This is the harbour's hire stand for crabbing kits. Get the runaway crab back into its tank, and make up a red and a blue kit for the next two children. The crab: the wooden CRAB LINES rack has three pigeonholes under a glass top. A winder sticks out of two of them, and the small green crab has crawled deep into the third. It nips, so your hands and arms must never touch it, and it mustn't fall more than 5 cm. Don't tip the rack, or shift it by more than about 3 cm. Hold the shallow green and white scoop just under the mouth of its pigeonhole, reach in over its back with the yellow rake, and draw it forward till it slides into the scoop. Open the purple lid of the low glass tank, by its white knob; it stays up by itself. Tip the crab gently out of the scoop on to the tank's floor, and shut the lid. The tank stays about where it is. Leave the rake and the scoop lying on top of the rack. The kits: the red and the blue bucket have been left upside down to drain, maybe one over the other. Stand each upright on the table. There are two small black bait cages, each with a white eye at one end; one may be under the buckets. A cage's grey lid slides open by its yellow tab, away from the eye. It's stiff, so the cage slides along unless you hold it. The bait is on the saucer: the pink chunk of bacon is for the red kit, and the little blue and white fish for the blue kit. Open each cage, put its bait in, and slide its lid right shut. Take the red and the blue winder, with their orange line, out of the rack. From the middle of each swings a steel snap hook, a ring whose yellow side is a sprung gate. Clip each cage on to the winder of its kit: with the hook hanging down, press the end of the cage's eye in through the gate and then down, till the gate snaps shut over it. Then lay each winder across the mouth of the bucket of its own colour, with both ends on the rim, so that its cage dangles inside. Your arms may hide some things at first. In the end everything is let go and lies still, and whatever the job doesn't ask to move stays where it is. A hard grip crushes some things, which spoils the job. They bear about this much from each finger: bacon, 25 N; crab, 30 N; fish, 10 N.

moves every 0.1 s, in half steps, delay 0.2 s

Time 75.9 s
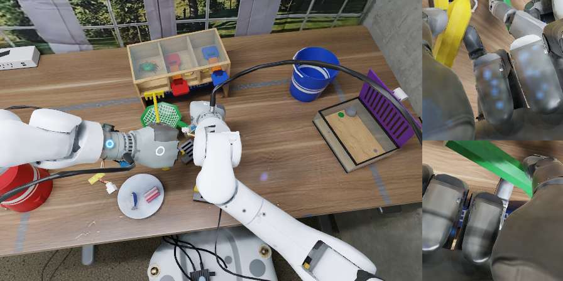C561 R484668349484599499469494405015e557633257 L468652326486574566598500521015e392592239

R493486529496500501490 L484502554
R495492522 L482500558
R497494518497500500490 L480500562
R496494514 L480500565
R496494514497500500490 L480500565e519474546
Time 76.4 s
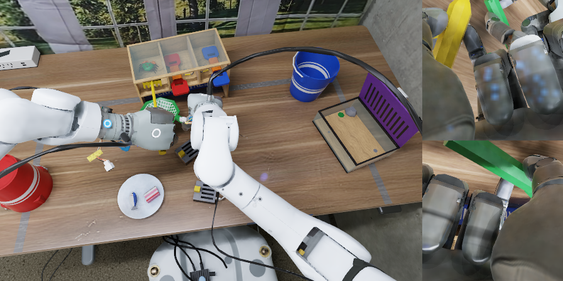C561 R483666354484599495470490405015e554630261 L464653340486573566598500521015e396591247

R496494514 L480500565e519470546
R496494514497500500490 L476500566
R496494514496500501490e498486522 L479500563
R497494515e499484524 L480500565
R502494512 L480500562
